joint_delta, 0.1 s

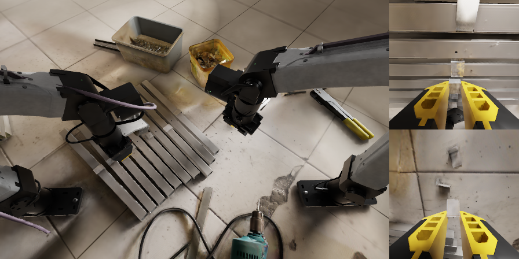R joints 57 103 70 -56 10 100, 196 -145 55, 15 -8 -99, -67 -74 -4, 18. L joints -56 89 51 -54 1 -10, 131 205 38, -3 3 -100, -72 -69 0, 18. Camera -86 0 547, 49 -2 -87, -3 -100 1

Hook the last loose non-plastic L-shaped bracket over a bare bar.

R504496492505498488482 L500500500500500499513
